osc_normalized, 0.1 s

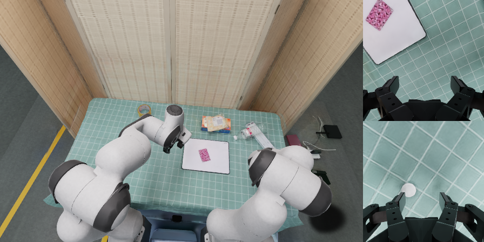R 332 -492 43, -2 2 -100, -52 85 3, 56. L 404 53 208, -2 3 -100, -87 50 3, 85. Camera -82 -18 1208, 55 3 -84, 10 -100 2

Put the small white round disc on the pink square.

[0.000, 0.000, 0.000, -0.002, 0.000, -0.008, -0.32, -0.057, 0.154, 0.066, 0.003, 0.003, 0.112, -1.00]
